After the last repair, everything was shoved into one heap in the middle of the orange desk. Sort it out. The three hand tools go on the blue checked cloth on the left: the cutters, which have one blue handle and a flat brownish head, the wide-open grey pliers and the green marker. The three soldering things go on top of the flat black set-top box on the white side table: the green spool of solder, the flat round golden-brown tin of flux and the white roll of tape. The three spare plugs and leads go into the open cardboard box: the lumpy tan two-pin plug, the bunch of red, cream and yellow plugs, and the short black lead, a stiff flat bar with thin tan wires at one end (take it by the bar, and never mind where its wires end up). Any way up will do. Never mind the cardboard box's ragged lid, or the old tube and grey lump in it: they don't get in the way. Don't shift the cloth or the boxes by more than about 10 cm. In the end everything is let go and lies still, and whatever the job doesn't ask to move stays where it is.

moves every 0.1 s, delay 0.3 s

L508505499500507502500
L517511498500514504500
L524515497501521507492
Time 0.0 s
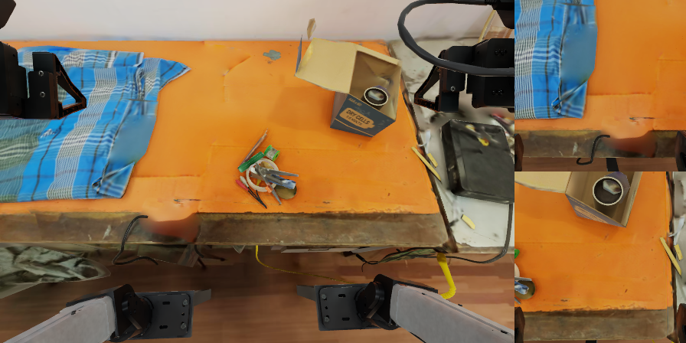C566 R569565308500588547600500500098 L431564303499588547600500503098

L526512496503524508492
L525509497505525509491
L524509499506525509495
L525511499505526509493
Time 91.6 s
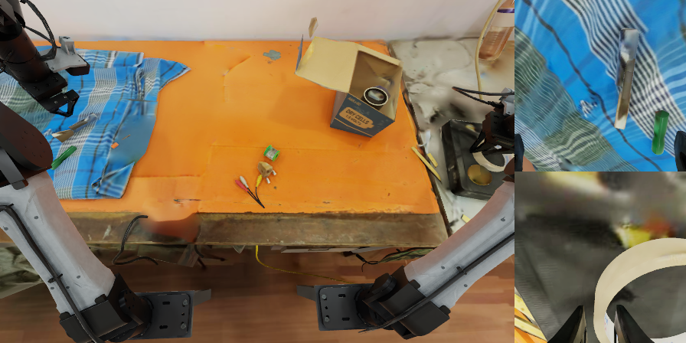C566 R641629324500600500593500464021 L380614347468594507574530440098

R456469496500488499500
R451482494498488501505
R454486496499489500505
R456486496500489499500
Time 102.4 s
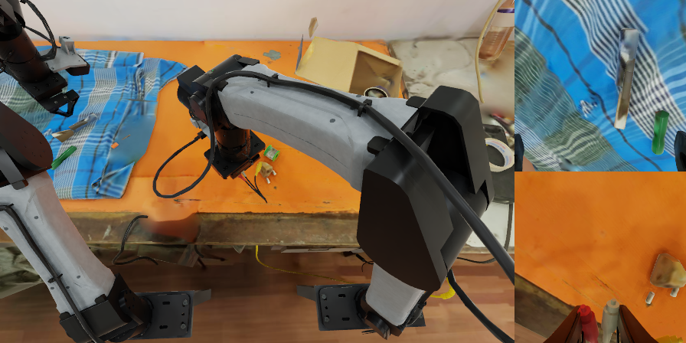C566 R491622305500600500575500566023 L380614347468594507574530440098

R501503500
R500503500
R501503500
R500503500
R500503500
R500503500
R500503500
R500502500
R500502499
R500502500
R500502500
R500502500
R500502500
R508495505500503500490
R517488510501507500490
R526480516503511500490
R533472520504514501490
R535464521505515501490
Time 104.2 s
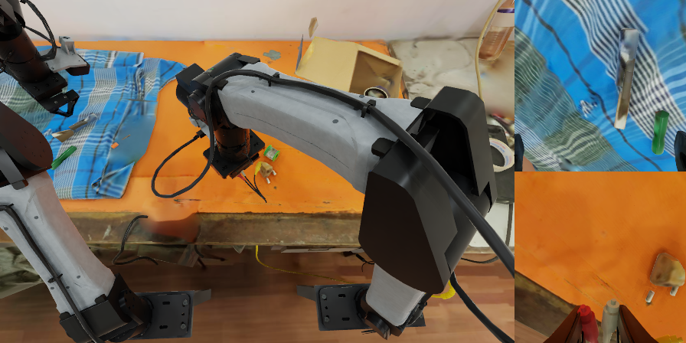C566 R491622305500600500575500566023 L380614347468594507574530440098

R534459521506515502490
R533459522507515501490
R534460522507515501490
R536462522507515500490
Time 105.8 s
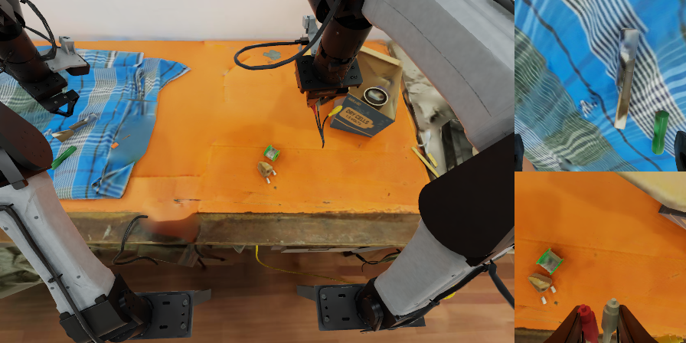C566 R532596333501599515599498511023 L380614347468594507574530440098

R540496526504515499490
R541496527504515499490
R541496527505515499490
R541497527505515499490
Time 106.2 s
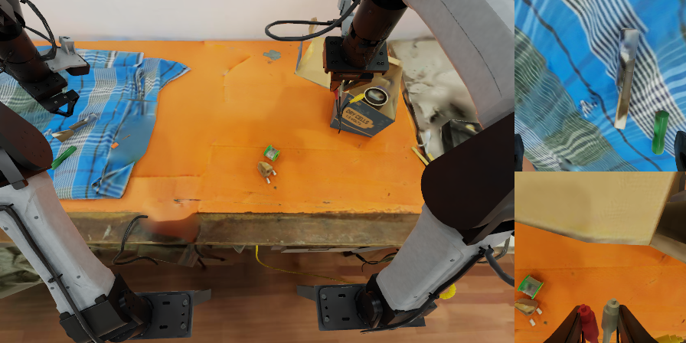C566 R546594342503598518600498493023 L380614347468594507574530440098

R541497527505515499490
R541501526505515499490
R541505526505515499490
R537516522504512499490
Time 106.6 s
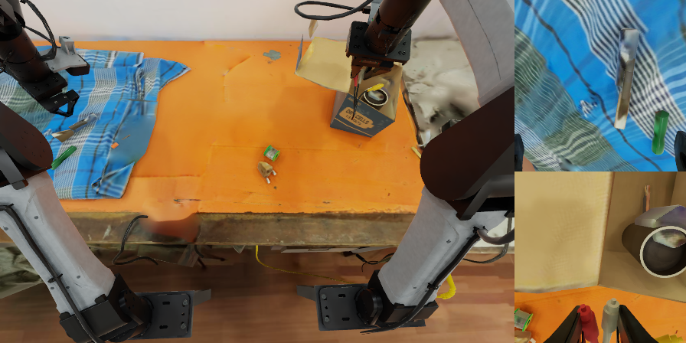C566 R557594350505597522598500478023 L380614347468594507574530440098

R533524523504510498490
R523533519503506498490
R517541515501503498490
R513546510
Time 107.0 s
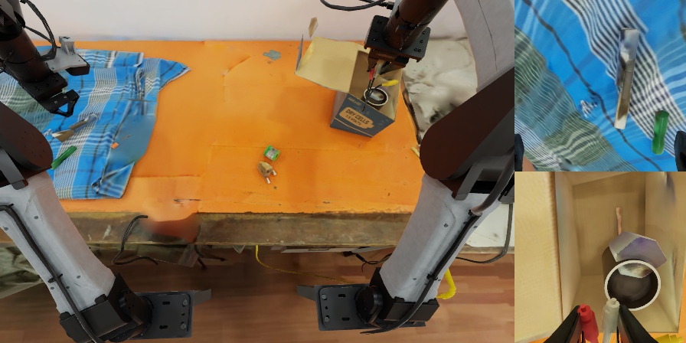C566 R568598356508597524594501465023 L380614347468594507574530440098

R512545510503501498490
R512543510504501498490
R513537511506501498490
R512530514508501498490
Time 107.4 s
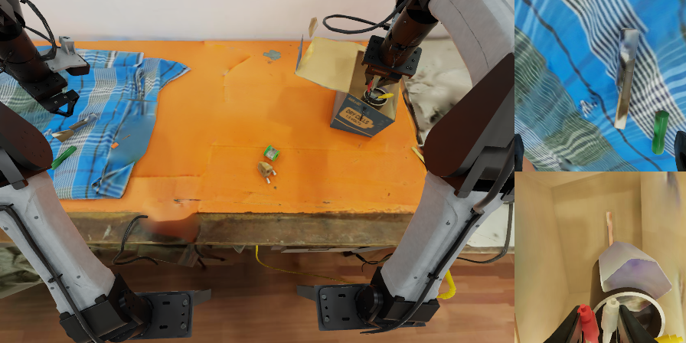C566 R570613356508598519593499463023 L380614347468594507574530440098

R510526514508500498490
R508521513507500498490
R508512512506500498490
R508511510505500498490
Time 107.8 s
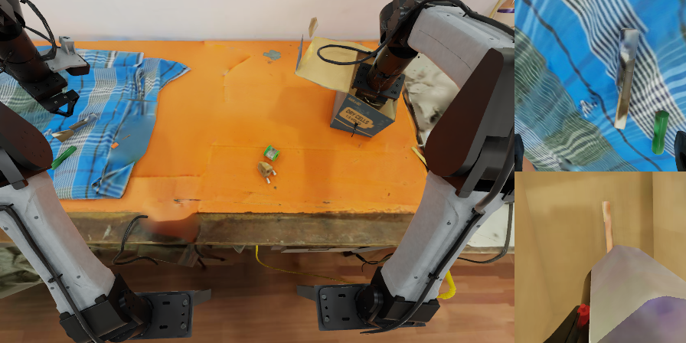C566 R572625356508598519593499463023 L380614347468594507574530440098

R507513508503500498490
R507516505
R507516504
R507516503
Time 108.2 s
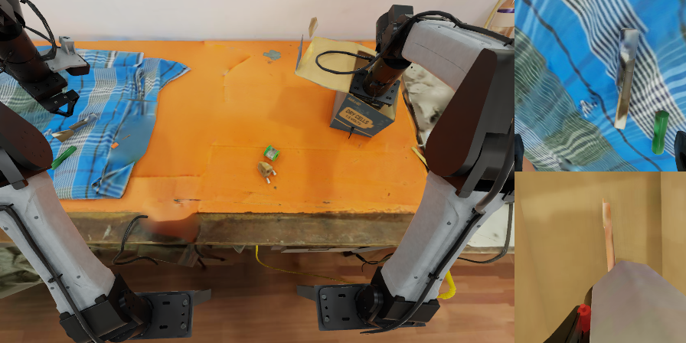C566 R572630358509597523593501462023 L380614347468594507574530440098

R507515503
R507514503
R507514502
R507512502
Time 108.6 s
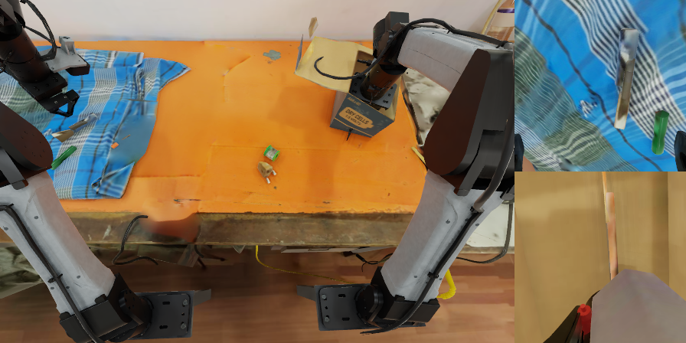C566 R572633358509597524593501462023 L380614347468594507574530440098

R506509501
R506507502
R507506501
R507506501
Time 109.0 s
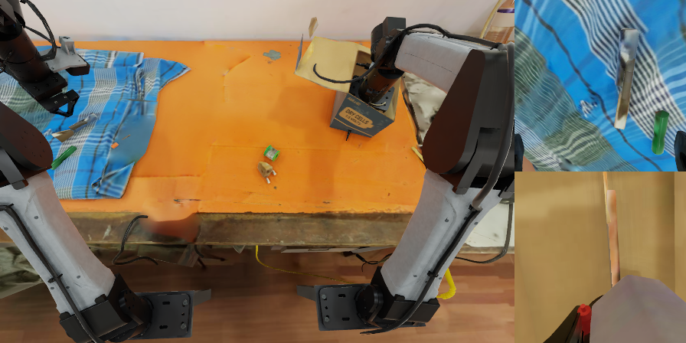C566 R572635359509597524593501462023 L380614347468594507574530440098

R507506501
R506506500
R505504499
R503501499
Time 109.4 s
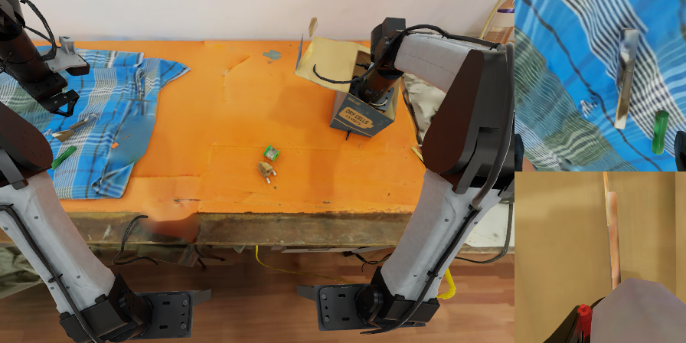C566 R572636359509597525593501462023 L380614347468594507574530440098

R502499501
hold
hold
hold
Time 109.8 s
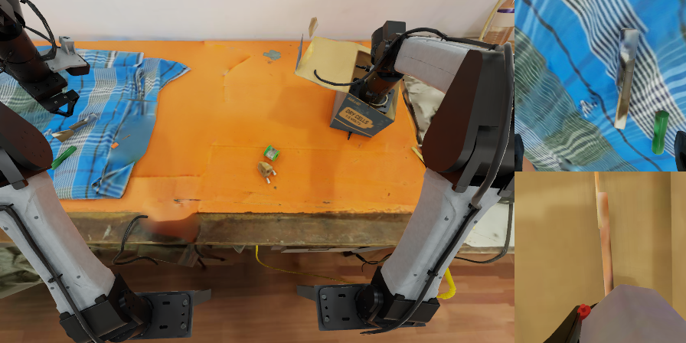C566 R574637359510597524593500462023 L380614347468594507574530440098

R500499501501500500514
R500499501501500500514
R500499501500500500512
hold
hold
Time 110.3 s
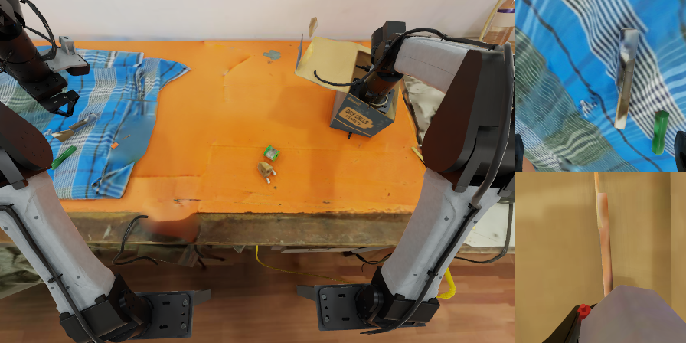C566 R574637359510596524593499463036 L380614347468594507574530440098

hold
R500487499
R500475499
R500457501
R500442501
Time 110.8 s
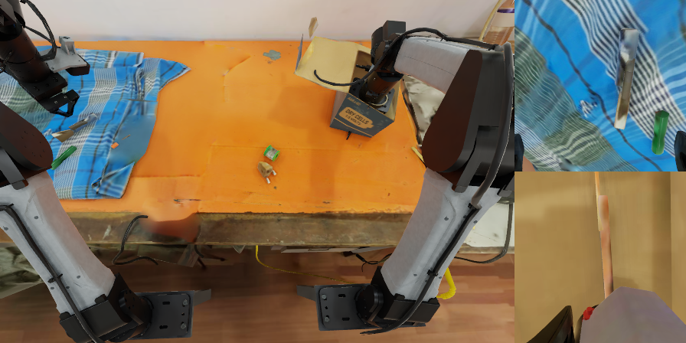C566 R574637359510597524593499463036 L380614347468594507574530440098

R500435499502499500500
R499434495501498500500
R499436492500494500500
R498435491501492500500
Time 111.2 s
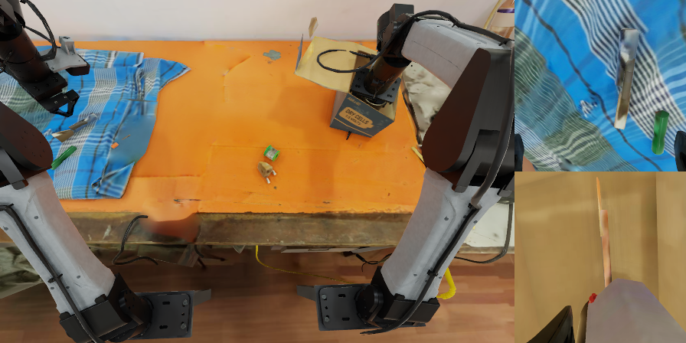C566 R574626361510597524593499463036 L380614347468594507574530440098

R495439489500490500500
R492443485499489501500
R481451479498488501500
R473462474496487501500
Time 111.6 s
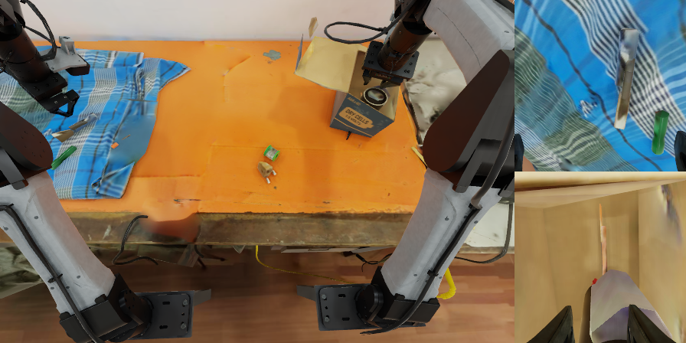C566 R575612362511596526594498467036 L380614347468594507574530440098

R465477467493487502500
R457478467495487502500
R454477467497487502505
R455480465497487502505
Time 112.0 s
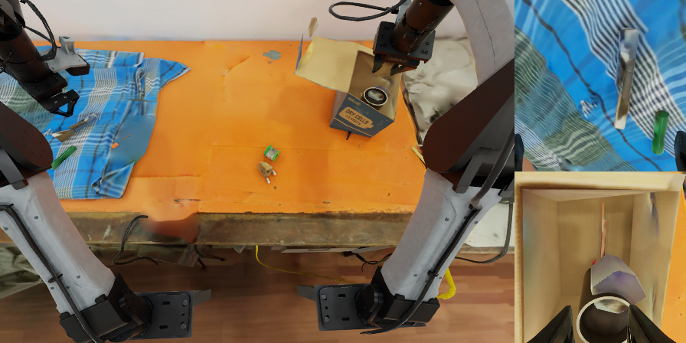C566 R571601357509597522597496478036 L380614347468594507574530440098

R458486467496488502500
R459491468496489502500
R459495468496489502500
R459495467496489502500
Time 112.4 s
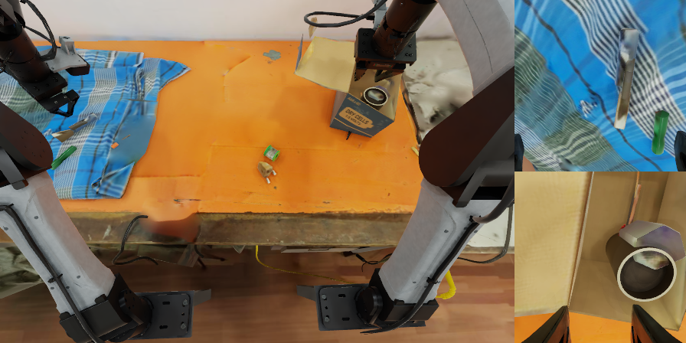C566 R558598349506598518599495491041 L380614347468594507574530440098

R460494468497489503500
R461494469498489503500
R461496470498489503500
R461498471499489503500
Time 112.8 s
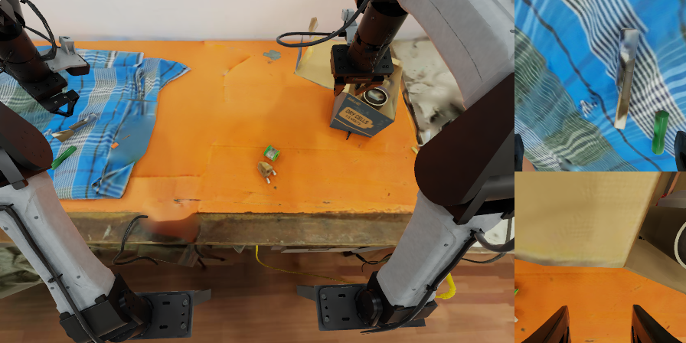C566 R546601341505599511600495503041 L380614347468594507574530440098

R461500472499490503500
R462502472500490503500
R462502473500490504505
R463503473500491504505
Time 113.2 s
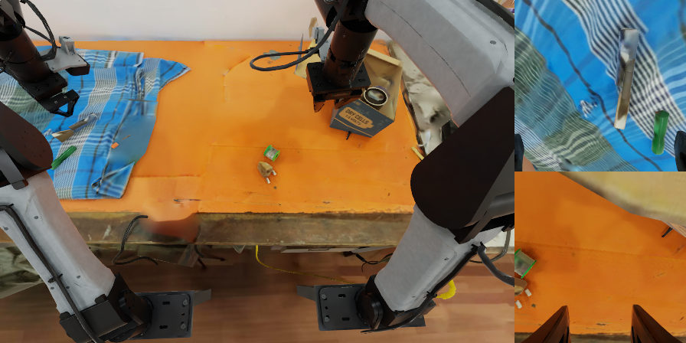C566 R537604333505600506599495514041 L380614347468594507574530440098

R463504474500491504500
R463506474499492504500
R463508474499492504500
R464508474499492504500
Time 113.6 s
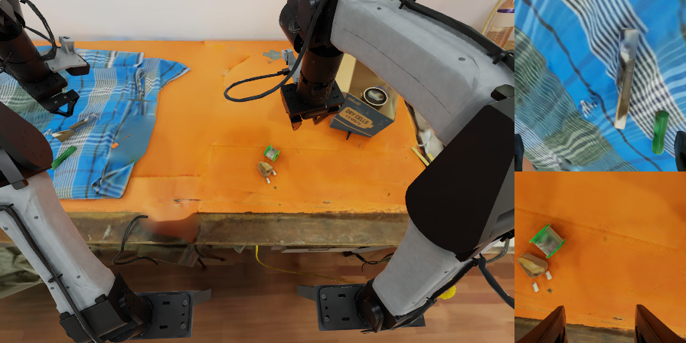C566 R526609325504600503596495527045 L380614347468594507574530440098

R475503481500495504500
R480506484500497504500
R484509487500498504500
R484512486500498503500
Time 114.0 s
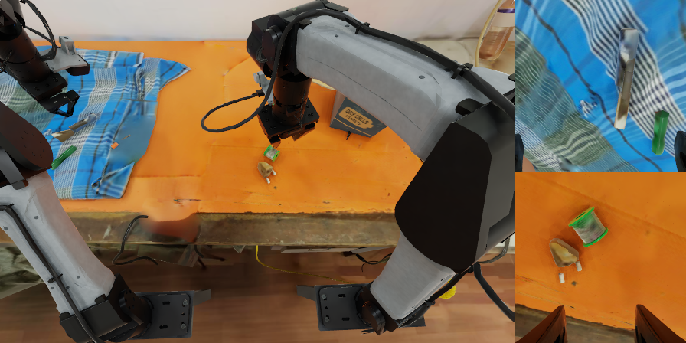C566 R515614318504600500592496538045 L380614347468594507574530440098

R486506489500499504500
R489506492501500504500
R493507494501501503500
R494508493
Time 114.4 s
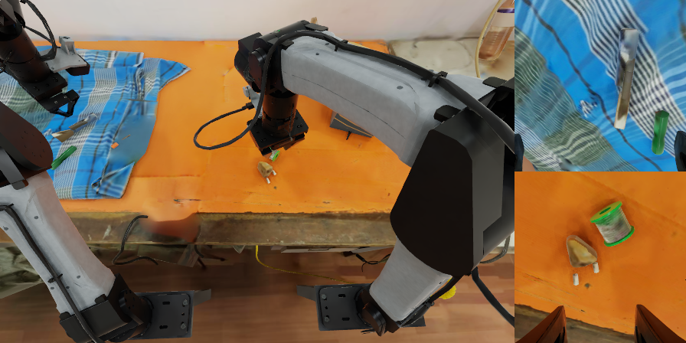C566 R511619315504600499591497542045 L380614347468594507574530440098

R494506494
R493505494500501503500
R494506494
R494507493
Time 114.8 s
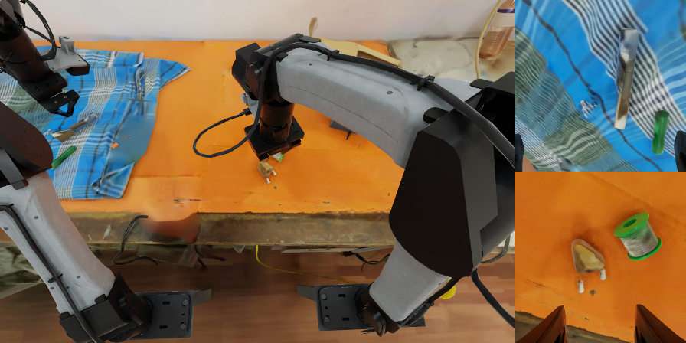C566 R510622315503600500591498542045 L380614347468594507574530440098

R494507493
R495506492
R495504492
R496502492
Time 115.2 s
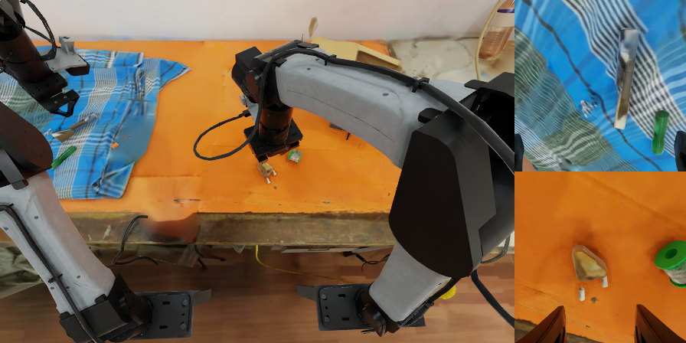C566 R510624315502600501591498542045 L380614347468594507574530440098

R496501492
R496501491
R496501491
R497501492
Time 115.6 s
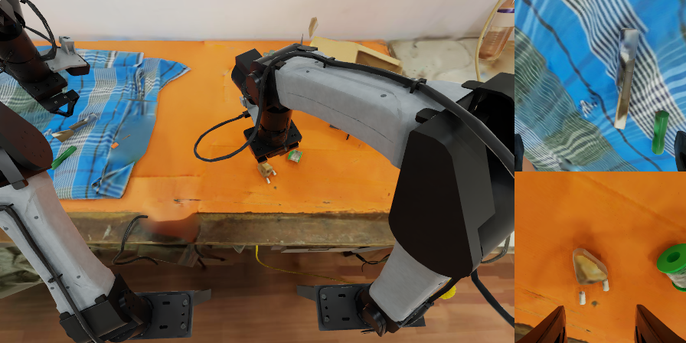C566 R510625315501600502591498542045 L380614347468594507574530440098

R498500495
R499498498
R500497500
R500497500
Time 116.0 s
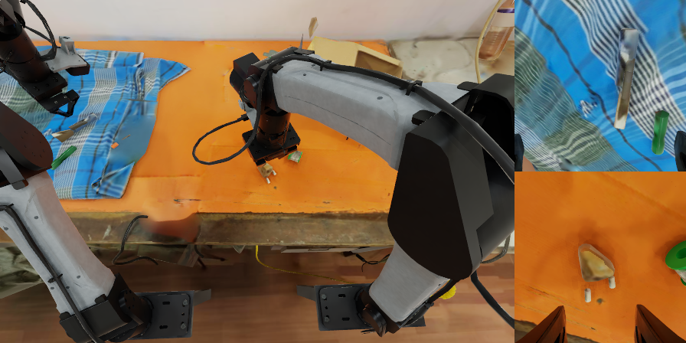C566 R509626313501600500591499541045 L380614347468594507574530440098

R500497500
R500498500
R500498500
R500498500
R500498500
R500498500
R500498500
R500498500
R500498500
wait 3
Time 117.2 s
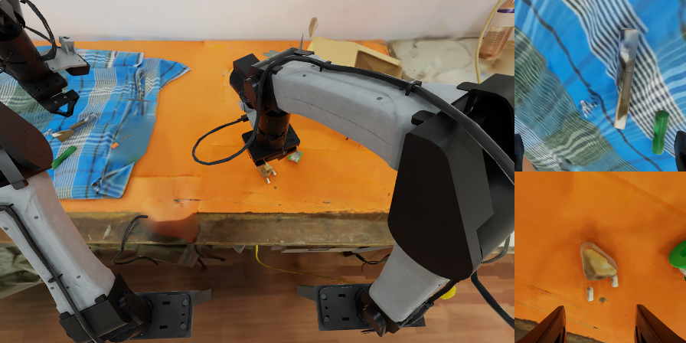C566 R509626313500600500591500541045 L380614347468594507574530440098

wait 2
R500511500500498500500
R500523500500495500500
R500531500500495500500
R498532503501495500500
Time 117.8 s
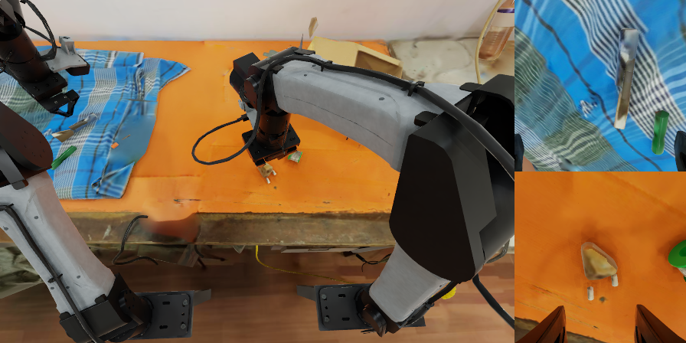C566 R509626313500600500591500541045 L380614347468594507574530440098

R496528506501496501500
R496527506501497500500
R497528504
R498528503
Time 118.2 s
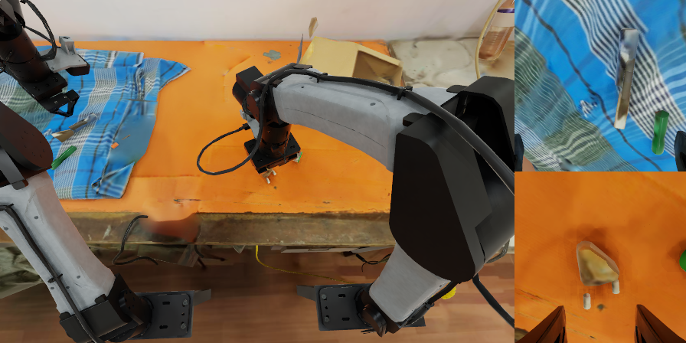C566 R509632311500600500590500543045 L380614347468594507574530440098

R499525502
R499523502
R500522502
R500523501
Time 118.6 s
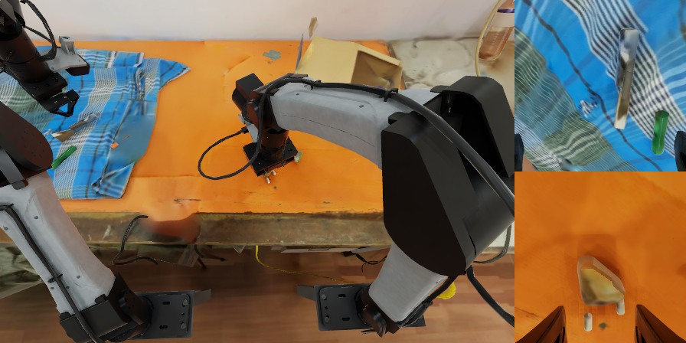C566 R508636312499600501590500544045 L380614347468594507574530440098

R501522500498498499500
R501521500498498499500
R501518500498498499500
R500516501
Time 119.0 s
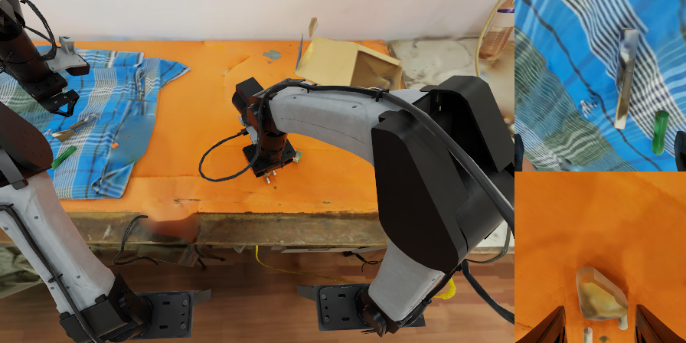C566 R508638313499600502590500544045 L380614347468594507574530440098

R501515500498499498500
R502515500497499498500
R502515499497499498500
R501515499497499498500
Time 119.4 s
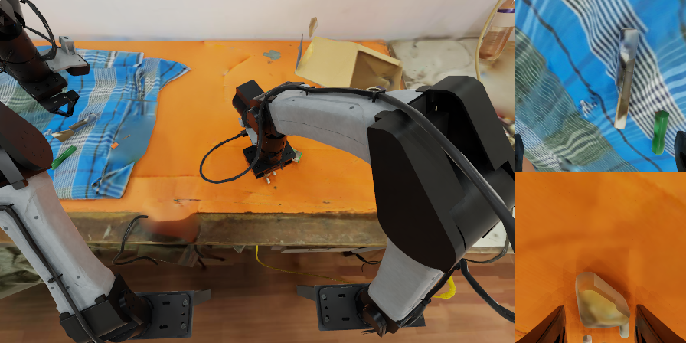C566 R508640313499600502590500545045 L380614347468594507574530440098

R501511500
R500505501
R500503502
R500503502
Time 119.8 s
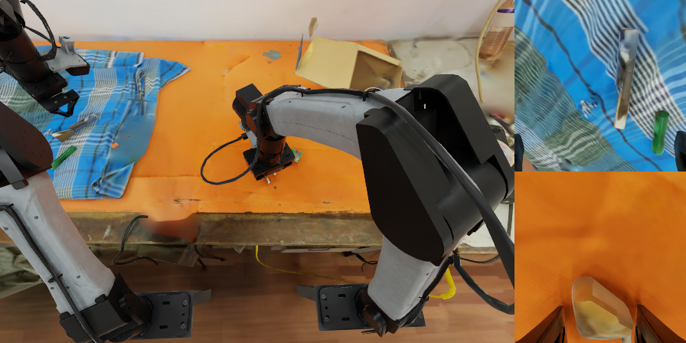C566 R509642312500600500589500545045 L380614347468594507574530440098

R500503502500499500460
R500503502500499500460
R500503502500500500470
R500503501500500500470
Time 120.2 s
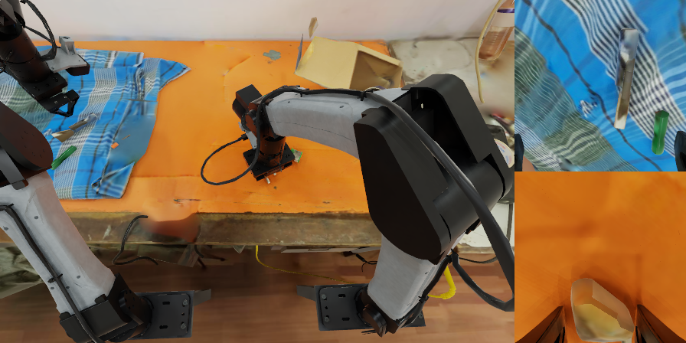C566 R509643312501600500589500545031 L380614347468594507574530440098

R500503501500500500470
R500494501
R500486501
R500469501
R500454501
R500442501
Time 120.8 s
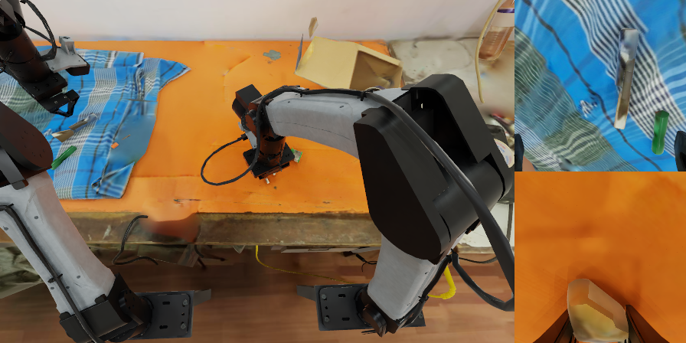C566 R509642312501600500589500546031 L380614347468594507574530440098

R501433499
R503445497
R505460494
R506476492
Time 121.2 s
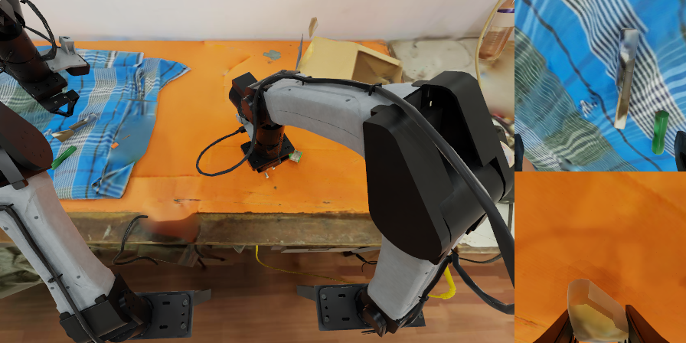C566 R507633314501600499589499546031 L380614347468594507574530440098

R505483493
R503483496
R502483498
R501484499502501502490
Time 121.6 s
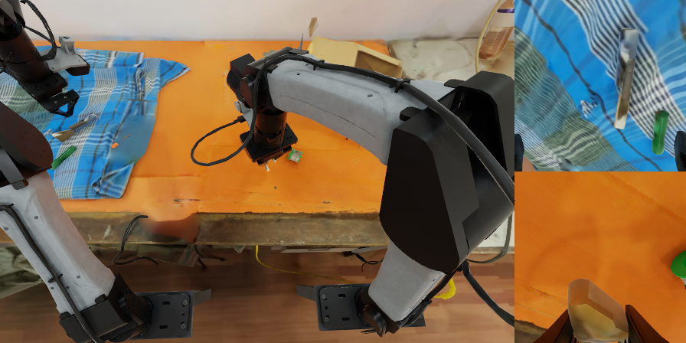C566 R508627314502600498589499546031 L380614347468594507574530440098

R500487501502501502490
R500493501
R499498502
hold
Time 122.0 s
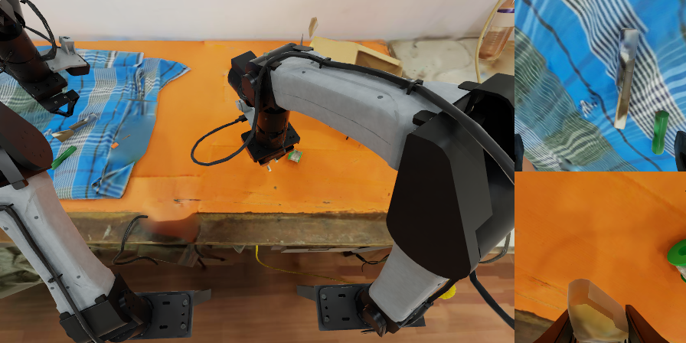C566 R509623312501600499589499546031 L380614347468594507574530440098

hold
R506492506502504500490
R514485511503507500490
R523476517504511500490
R528469520505513500490
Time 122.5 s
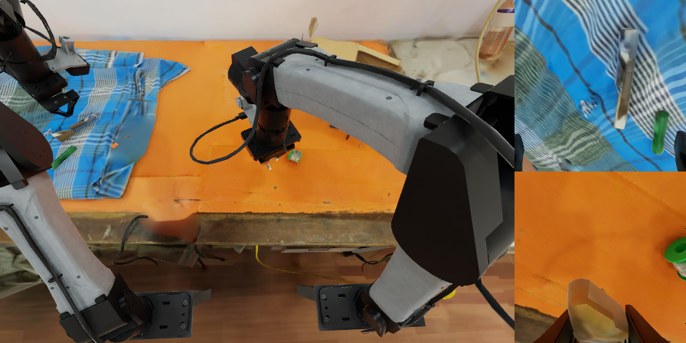C566 R508622313500600500589500546031 L380614347468594507574530440098

R530468520505514500490
R531469518505514499490
R533473517504514498490
R534475517504515497490
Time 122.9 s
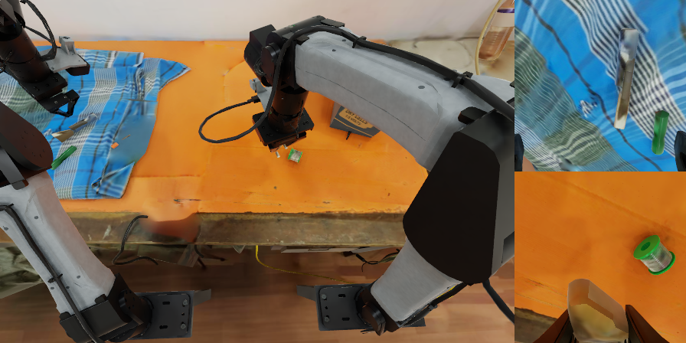C566 R514615318498600503593500537031 L380614347468594507574530440098

R535477519504515497490
R536478520504515498490
R537480521504515498490
R537484522503514498490
